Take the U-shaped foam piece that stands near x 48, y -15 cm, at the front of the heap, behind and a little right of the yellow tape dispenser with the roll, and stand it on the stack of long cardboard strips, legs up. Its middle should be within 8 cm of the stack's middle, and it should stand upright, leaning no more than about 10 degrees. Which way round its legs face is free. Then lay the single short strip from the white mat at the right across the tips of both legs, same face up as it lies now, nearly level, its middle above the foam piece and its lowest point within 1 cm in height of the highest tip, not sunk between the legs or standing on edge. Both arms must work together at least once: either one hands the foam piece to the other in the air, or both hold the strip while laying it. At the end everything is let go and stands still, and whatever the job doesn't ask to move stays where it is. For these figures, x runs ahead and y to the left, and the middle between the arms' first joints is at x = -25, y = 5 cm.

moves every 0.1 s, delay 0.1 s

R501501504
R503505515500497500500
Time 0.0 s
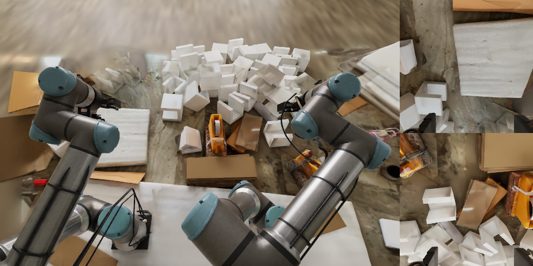C555 R595666395496588547400497498088 L413663392499588548400500498088

R506512532500493500500
R508522553500488499500
R506535575500483499500
R500550595501478499500
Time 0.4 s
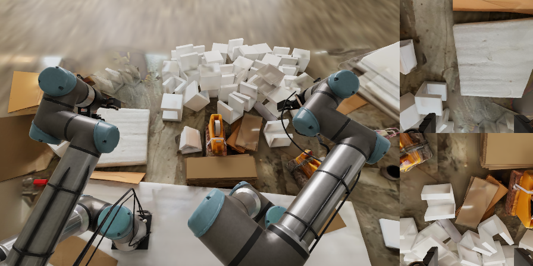C555 R596669403494588547400497492088 L413663392499588548400500498088

R489567611501475499500
R487557589501480499500
R474570595501478499500
R460585597501477499500
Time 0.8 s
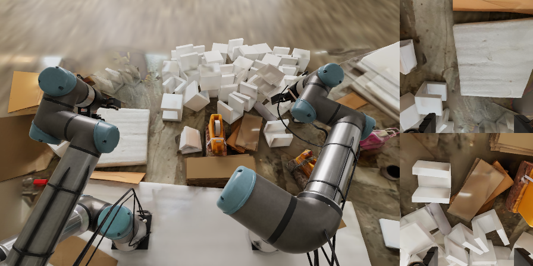C555 R594683427486588545404498474088 L413663392499588548400500498088

R464570577501481499500
R450585580501479499500
R437597577501478499500
R447579559500482499500
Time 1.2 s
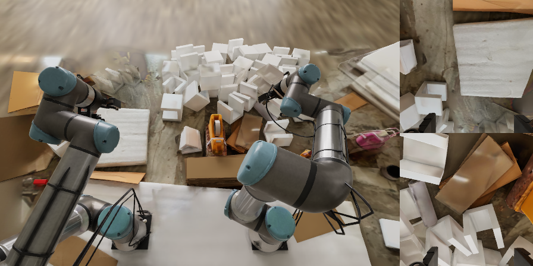C555 R584702447479588543409499458088 L413663392499588548400500498088

R436590557500481499500
R431593549500481500500
R427595543501481500500
R431588534501483500500
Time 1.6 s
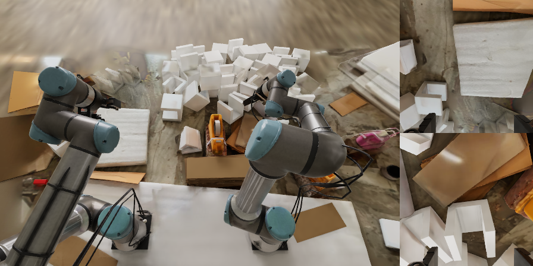C555 R569724460472588539417499444088 L413663392499588548400500498088

R444570524501487500500
R462547514501491500500
R477527508500495500500
R488514504
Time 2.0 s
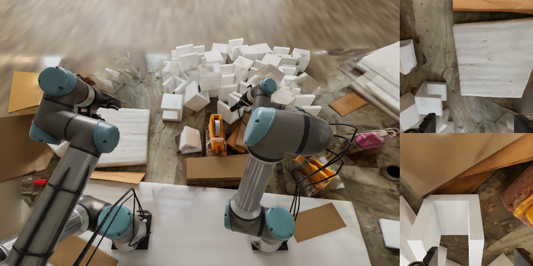C555 R556740465469588536424499435088 L413663392499588548400500498088

R494506502
R497503502
R498501501
hold
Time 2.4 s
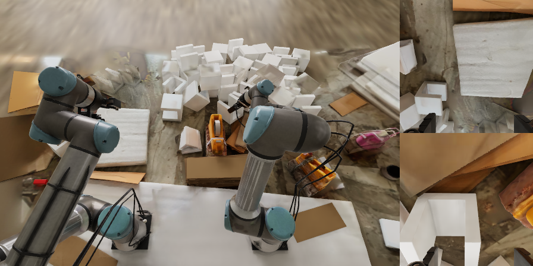C555 R555742465468588536424499435088 L413663392499588548400500498088

hold
hold
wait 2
R499505503501500500469
R497510505501500500469
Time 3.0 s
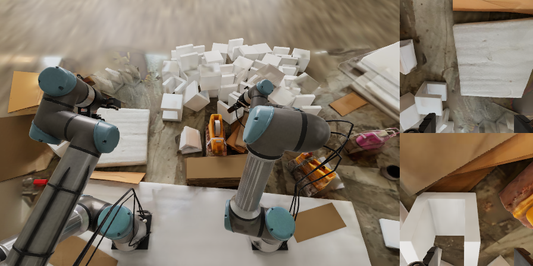C555 R554742466468588536424499435088 L413663392499588548400500498088

R495515508501500500469
R494516508
R493518509500500500476
R492519509500500500490
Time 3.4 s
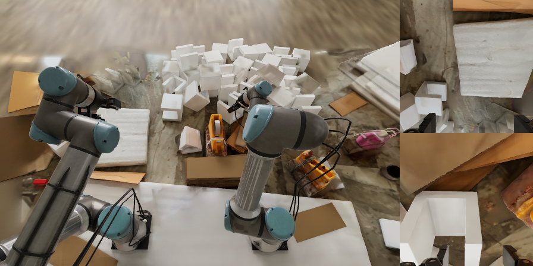C555 R553745467468587536424500434056 L413663392499588548400500498088

R492520510
R492519509
R492519509
R492519510
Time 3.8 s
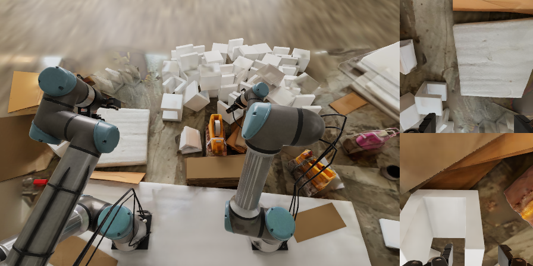C555 R551750470468587536424500434056 L413663392499588548400500498088

R492520510
R493519509
R494516508
R495514506
